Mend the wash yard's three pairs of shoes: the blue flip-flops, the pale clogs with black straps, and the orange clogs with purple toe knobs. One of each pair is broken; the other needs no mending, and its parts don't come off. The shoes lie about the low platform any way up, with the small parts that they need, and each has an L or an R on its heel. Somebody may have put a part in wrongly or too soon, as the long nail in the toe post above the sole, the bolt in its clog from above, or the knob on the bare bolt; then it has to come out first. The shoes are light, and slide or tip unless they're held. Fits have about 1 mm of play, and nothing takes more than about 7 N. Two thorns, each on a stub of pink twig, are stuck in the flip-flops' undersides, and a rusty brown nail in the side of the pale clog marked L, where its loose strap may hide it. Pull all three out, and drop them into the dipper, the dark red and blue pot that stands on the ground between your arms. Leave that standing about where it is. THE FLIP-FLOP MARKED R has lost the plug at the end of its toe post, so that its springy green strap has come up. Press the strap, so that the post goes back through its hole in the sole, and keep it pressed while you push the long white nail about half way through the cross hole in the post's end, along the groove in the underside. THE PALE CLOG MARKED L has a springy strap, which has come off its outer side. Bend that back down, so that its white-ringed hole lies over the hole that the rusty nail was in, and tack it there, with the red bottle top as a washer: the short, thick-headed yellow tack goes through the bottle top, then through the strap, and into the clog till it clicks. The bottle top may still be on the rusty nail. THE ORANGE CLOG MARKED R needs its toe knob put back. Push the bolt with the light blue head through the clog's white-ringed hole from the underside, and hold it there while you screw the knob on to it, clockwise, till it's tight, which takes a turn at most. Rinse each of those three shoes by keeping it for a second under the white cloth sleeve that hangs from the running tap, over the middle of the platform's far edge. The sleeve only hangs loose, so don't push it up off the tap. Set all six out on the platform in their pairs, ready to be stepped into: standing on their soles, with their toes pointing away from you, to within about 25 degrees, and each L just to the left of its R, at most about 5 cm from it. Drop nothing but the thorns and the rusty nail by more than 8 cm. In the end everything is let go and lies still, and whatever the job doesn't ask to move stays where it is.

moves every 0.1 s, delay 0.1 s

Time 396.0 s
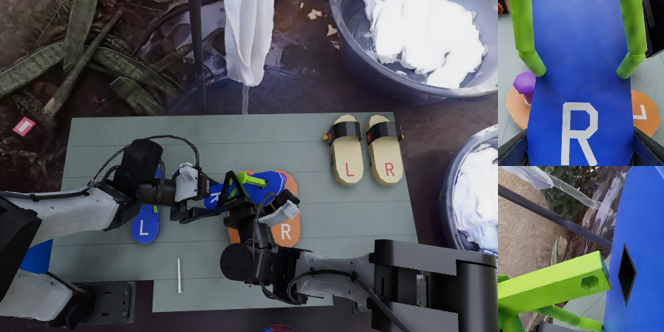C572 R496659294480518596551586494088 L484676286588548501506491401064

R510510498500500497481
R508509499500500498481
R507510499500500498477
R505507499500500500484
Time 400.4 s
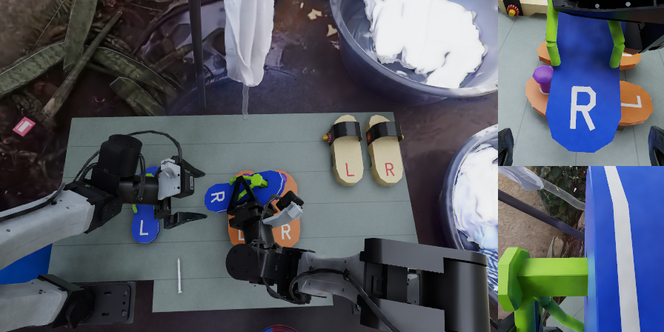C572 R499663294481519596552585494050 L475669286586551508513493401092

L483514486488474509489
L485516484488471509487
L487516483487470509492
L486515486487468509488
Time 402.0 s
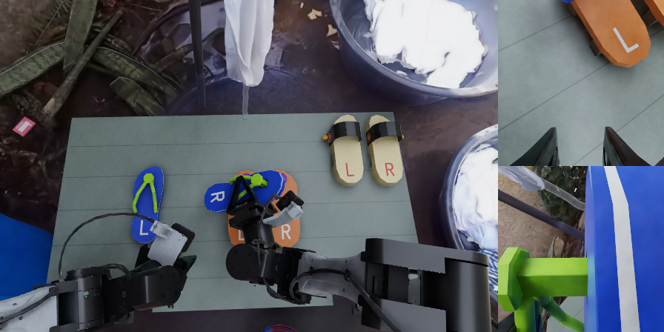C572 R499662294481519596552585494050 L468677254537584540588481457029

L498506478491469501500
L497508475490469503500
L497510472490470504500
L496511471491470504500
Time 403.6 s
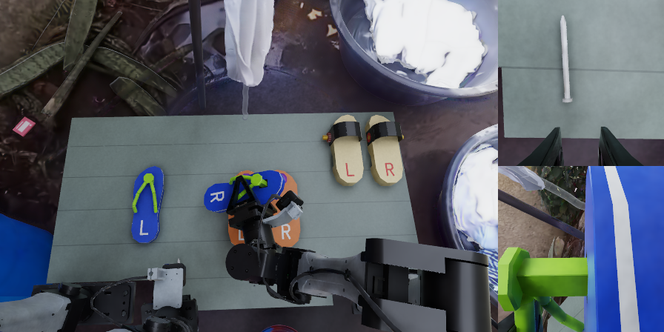C572 R498662294481519596552585494050 L463689233500595530600497509027

L485512508503496506500
L487510507503497505500
L489508507503497504500
L489506507503497503500
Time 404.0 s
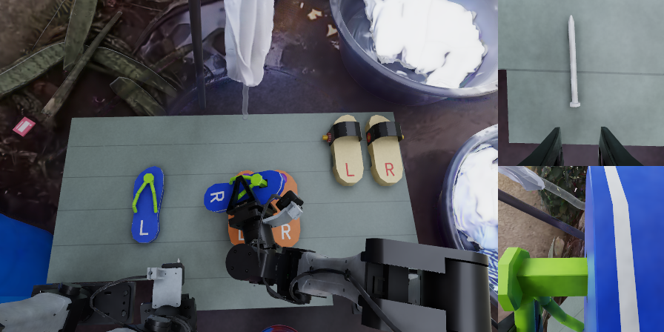C572 R498662294481519596552585494050 L462690234498595530600499509027

L490506507503497503500
L490506507503497503500
L491505506503497503500
L492504506503497503500
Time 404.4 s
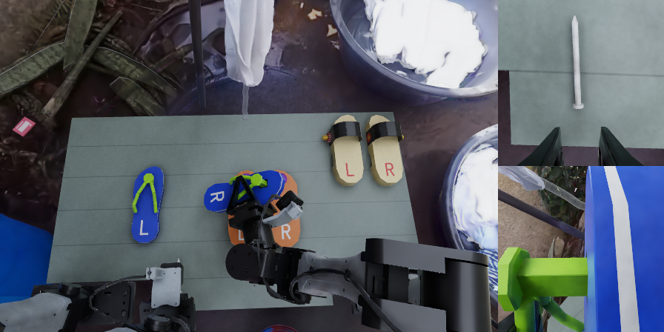C572 R498662294481519596552585494050 L461691234497595531600500510027

L495503505503498502500
L498501504
L499500503
hold
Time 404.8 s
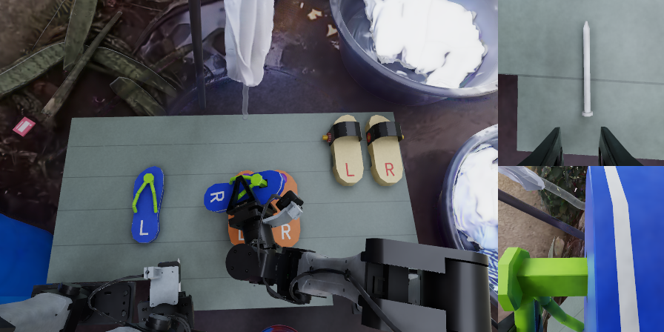C572 R498662294481519596552585494050 L460692235495595532599501512027

hold
hold
hold
hold
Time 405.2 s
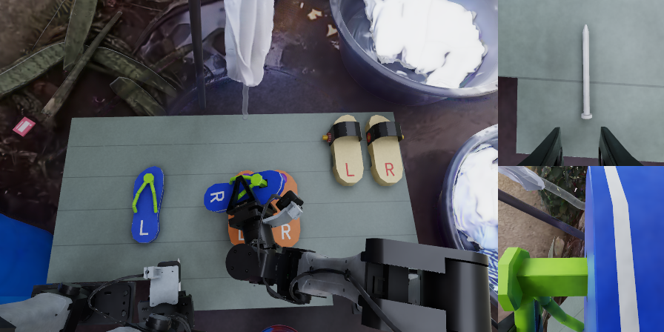C572 R498662294481519596552585494050 L460692235495594533599501512027

L500506504
L499511507500502501500
L496511508500503502500
L496511506500504503500
L498510505500503502500
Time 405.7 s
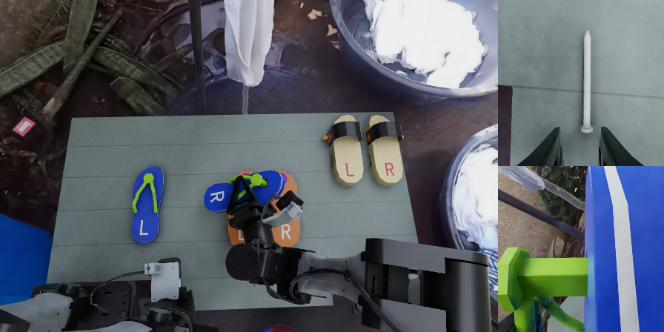C572 R498662294481519596552585494049 L460695237495594533599501513027

L498509505500503502500
L498508504
L499507504500502501500
L500508503
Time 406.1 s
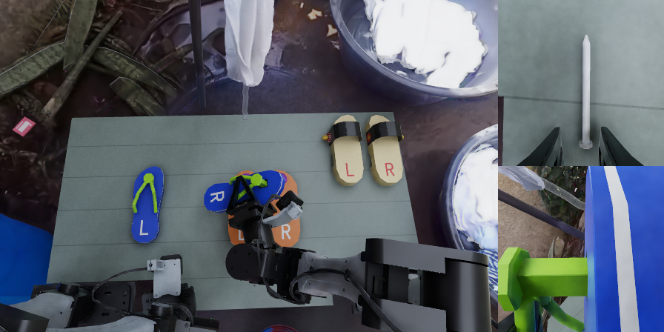C572 R498662294481519596552585494049 L460698239495594533599501513027

L501508502500501500500
L500505501
L499502501
hold
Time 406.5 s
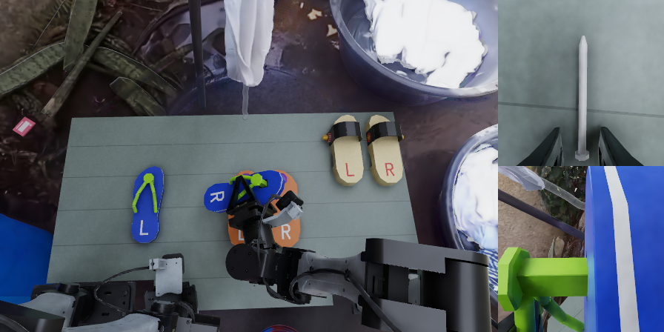C572 R498662294481519596552585494049 L460700239495594533599500514027

hold
hold
L500500500500502501473
L499500500500502501473
L499500500500502500493
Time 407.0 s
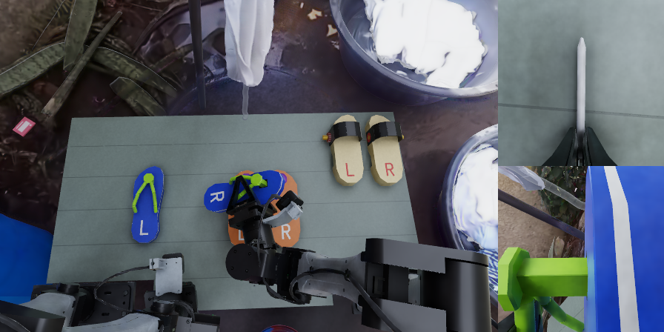C572 R498662294481519596552585494049 L460700239495594533599501513004

hold
hold
hold
hold
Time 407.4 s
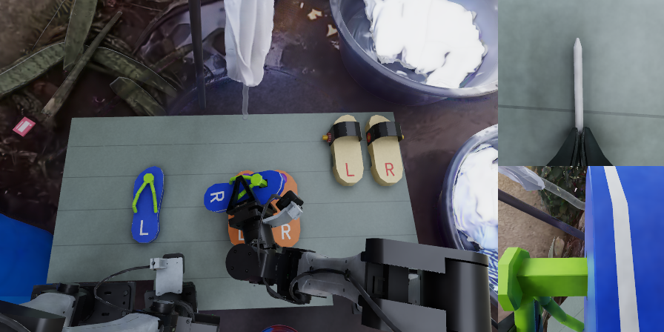C572 R498662294481519596552585494049 L460700239495594533599501512004

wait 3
R494498498501495496490 L509490497498501497497
R487495496501489492490 L519479495497502494497
R483494495502484486490 L518470496495508494497
R481494495504481483490 L517464496493513493497
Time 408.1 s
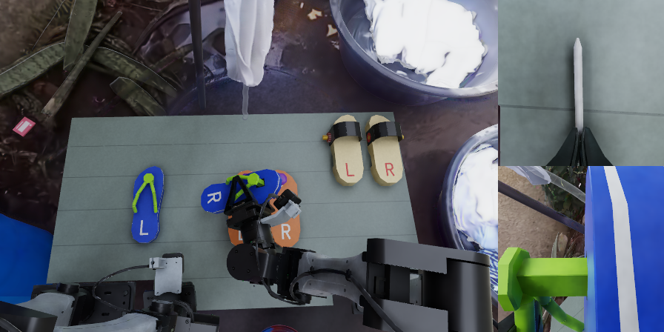C572 R495660293474518595554584498049 L461696240497595532600500510004

R482497494505479480490 L509467501490518493497
R484503495506479477490 L505471504489522493497
R487506496506479477490 L503474506489525491497
R488507495506479478490 L503475506489527491497
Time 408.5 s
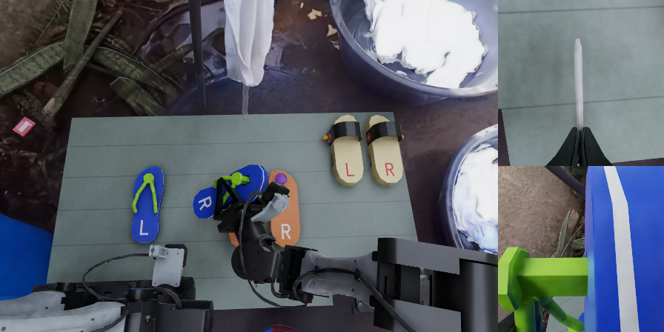C572 R488657292459518589563576514049 L463686243510596525599491495004

R490507495506480480490 L511471507491524488497
R491506494507482482490 L516467508493522487497
R493507495506484484490 L518468507495519487497
R492507494507482483490 L517467511497513487497
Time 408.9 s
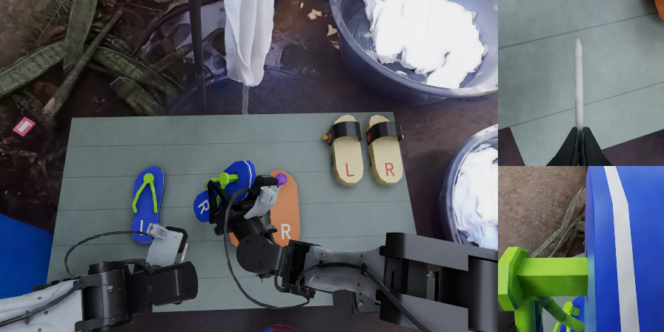C572 R484656291447520582570566529049 L464679248523596516596481480004

R491506494509480482490 L515467514499508487497
R489505493510478482490 L512474510499505490497
R488504492511477481490 L511480504499504492497
R485499492513476483490 L511484499499504494497
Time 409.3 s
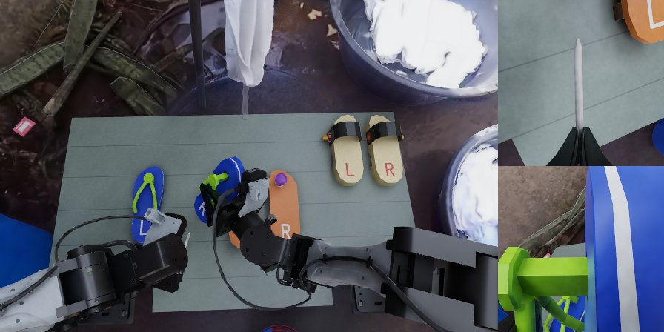C572 R480656291436522574571553546049 L465674253529594515594474477004

R482494492514476485490 L511485498499503494497
R482494491515476486490 L511485499499502494497
R482492491516475487490 L511485499499502494497
R483491491517475489490 L511485499499501494497
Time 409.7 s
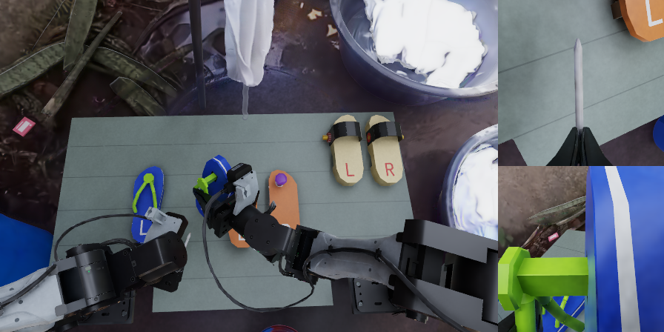C572 R476655289425523562566537566049 L465673253530594514593474475004

R484491491517475489490 L509489499499501495497
R486493490517475490490 L505494499
R487492490518474491490 L502498499
R489492490519474492490
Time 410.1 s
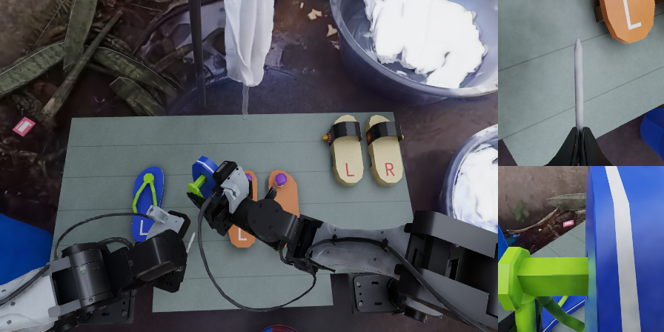C572 R473654289416524548553520583049 L467670253534593513592470475004

R490493489519474492490
R491498488519474493490
R492501489519474493490
R494503489519474495490
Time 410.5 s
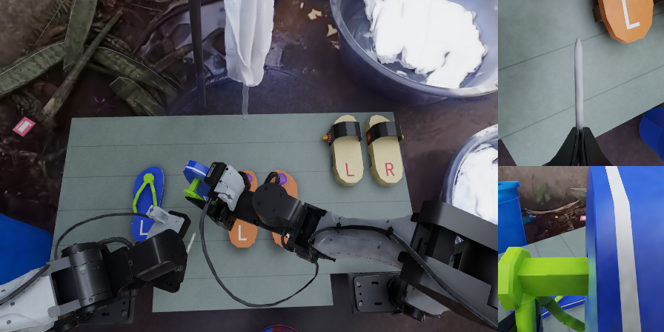C572 R471653288409524533534503594049 L467670253535593513592469475004

R496505489519474495490
R498507489519474496490
R498508489520474497490
R500511489520474498490 L501500498500503500497
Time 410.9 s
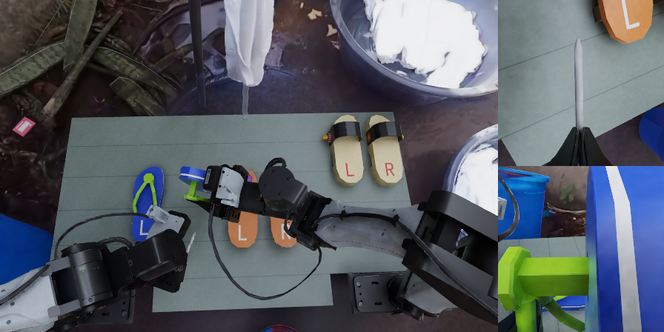C572 R471651287404521517514484598049 L467670253535593513592469475004

R502512489520474499490 L502499496499506499497
R505512489520474501490 L503495497498510497497
R506511490520474503490 L505491498497514495497
R508512490520475504490 L506487501496518493497
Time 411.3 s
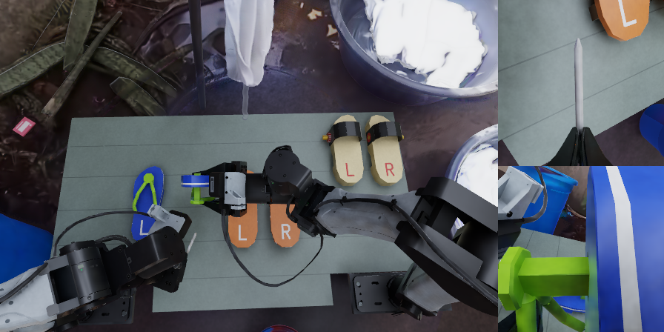C572 R472651287402519501495466594049 L468669253537592510590467470004

R510514490519475504490 L507485502494522492497
R513515489519475505490 L508478507495525490497
R516516490519476507490 L510474511495527487497
R519519489518476508490 L511471515496527485497
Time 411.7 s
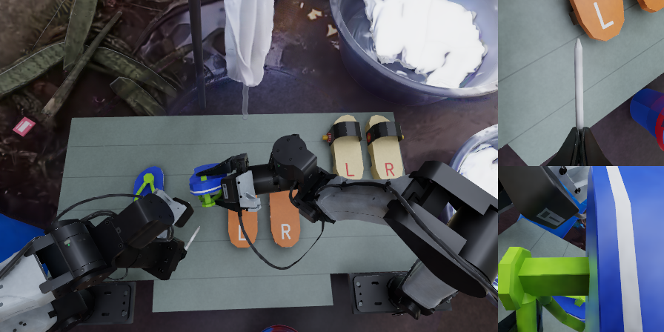C572 R476652287402514485480447583049 L468662258545589498581458459004

R521522488516477508490 L511471517497527484497
R524525490514479509490 L511473517497527483497
R525526493512481509490 L511474518498527483497
R523528496509486506490 L511477518497527483497
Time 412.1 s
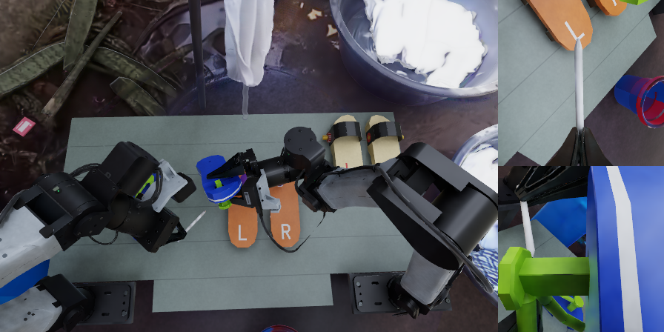C572 R482656287404508472474432568049 L469653266553583483566447447004

R519526497506490504490 L512480518498525483497
R513520496504492503490 L511486513500519485497
R509518495501494501490 L510491511499514489497
R506516495499495500490 L509494509497510493497
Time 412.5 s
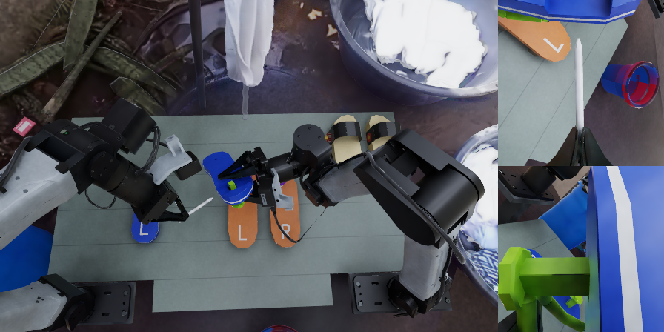C572 R486659288406505467474426562049 L471647272558576471549439438004

R505514496498496499490 L509497512495507495497
R505515496498497498490 L507499509495506496497
R505514497498498498490 L507503506496504497497
R504514496498498498490 L507506502496503498497
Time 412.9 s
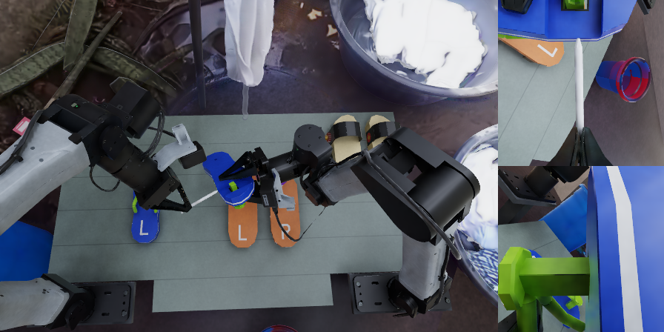C572 R486659288406504466474425561049 L472646276557574465544436437004

R504514496497498498490 L508509500495502499497
R504512497498498498490 L508510500494502499497
R503508497 L508509499494502500497
R502503498 L508507498495502499497
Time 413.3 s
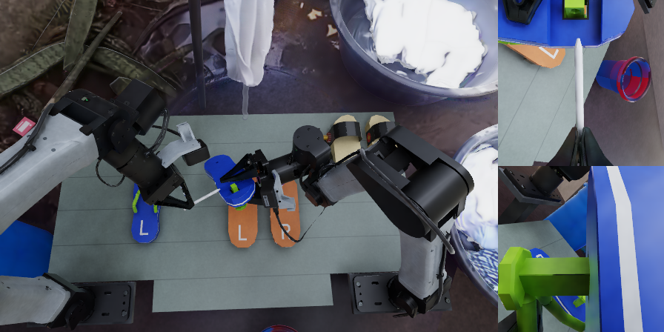C572 R487662287407505464472426562049 L473648277556574462544435438004

R501503498 L506504497496501499497
R501502499 L505503496496501499497
R501502499 L505503496496501499497
L505503496497501499497
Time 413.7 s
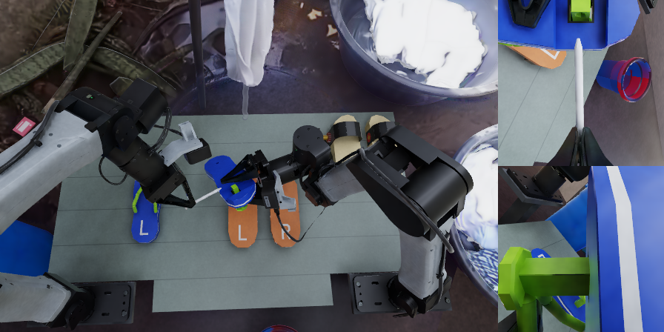C572 R487662287407505464472426561049 L473648278556574462544435439004

L505503496496501499497
L504503496497501499497
L503502497
L502501497
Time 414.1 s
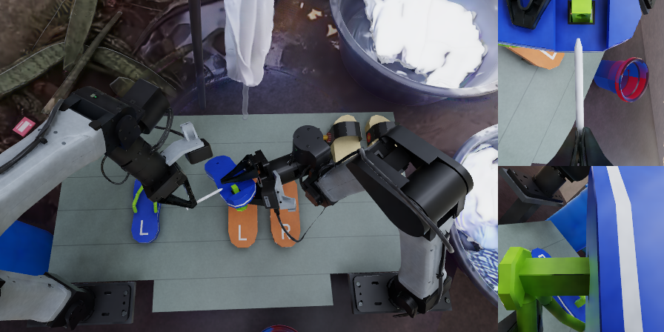C572 R487663287407505464472426561049 L474649277557572460544433440004

L502501498
L501501498
hold
hold
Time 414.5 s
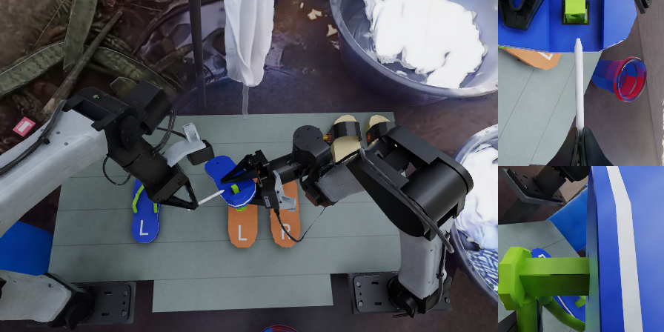C572 R487663287407505464472426561049 L475649277557572460543432440004

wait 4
L499507495498500501497
L499512492496500502497
L498512491495499502497
L502511495497499501497
L505510498
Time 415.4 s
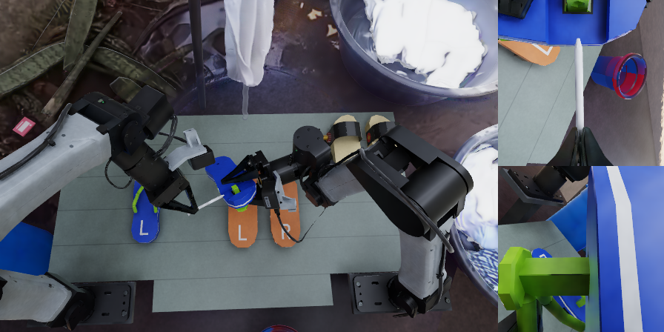C572 R487663287407505464472426562049 L475651275556571458543432441004

L504507498
L503504499498499501497
L503501501
L505500503500499500497
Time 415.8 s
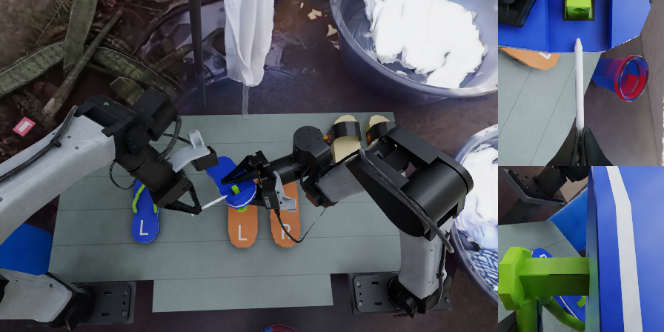C572 R487663286407506464471427562049 L476652275556571458542431441004

L506498506501499499497
R499499501 L507497507502499499497
R499499501 L506497507
R499499501 L505497506
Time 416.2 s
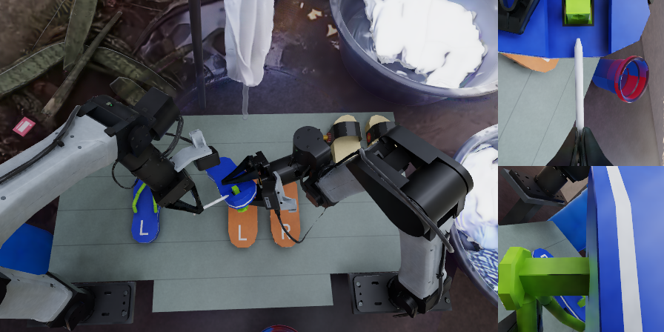C572 R487663286407506464471427562049 L477652275556571458541432440004

R499499501 L503497505
R499499501 L503497505
R499499501 L503497505
R499499501 L503497505
L502497504
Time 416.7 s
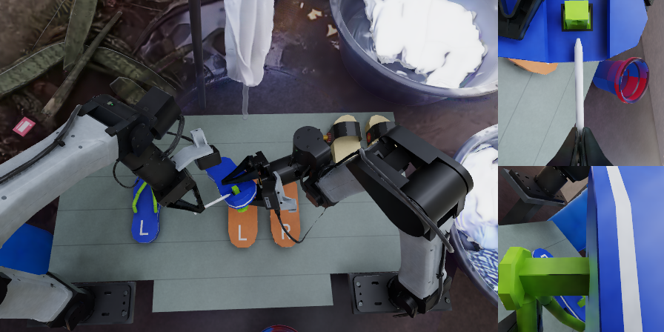C572 R487663286407506464471427562049 L478652276557571459541432439004

L501498502
L501499501
hold
hold
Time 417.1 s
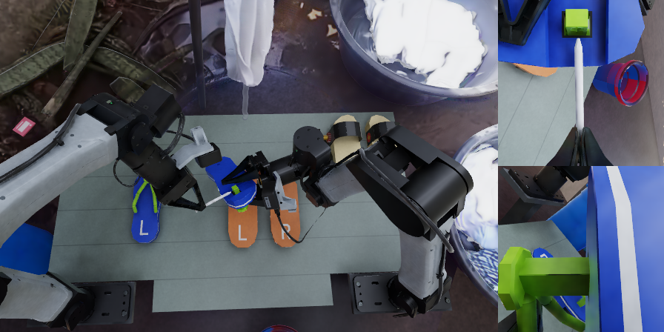C572 R487663287407506464472427562049 L478651277557571459542432440004

hold
hold
L502500502
L505499504501500499497
L505499504
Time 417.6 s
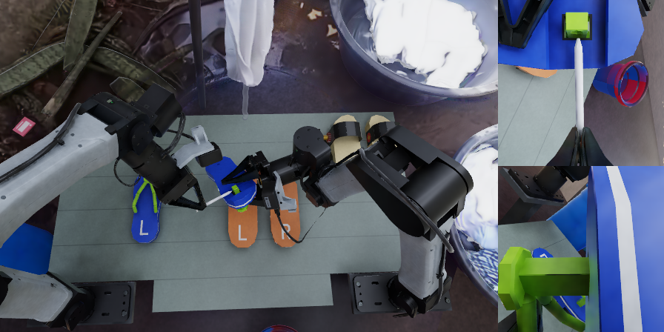C572 R487663287407506464472427562049 L479651277557571460542432439004

L504501502
L504503501
L503502501
hold
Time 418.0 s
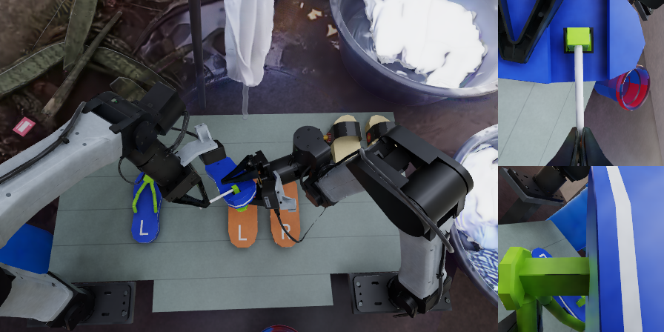C572 R487663287407506464472426562049 L480652278558571460541432439004

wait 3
L502500501
L504500503
L507501504
L509501506
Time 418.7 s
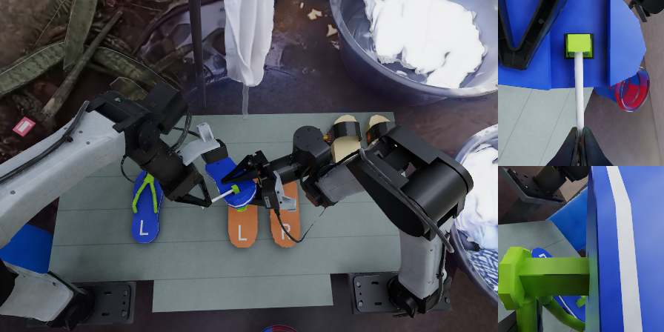C572 R487663287407506464472426562049 L481652279558571460541432439004

L510500506
L510500506
L507500504
L506500504
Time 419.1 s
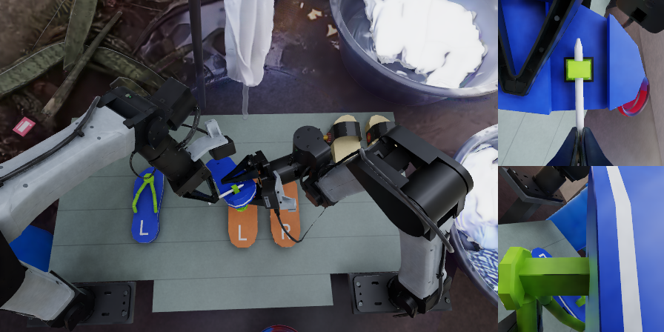C572 R487663287407506464472426562049 L485652281558571460541432439004

L506500504
L507500505
L507500505
L507500505501500500497
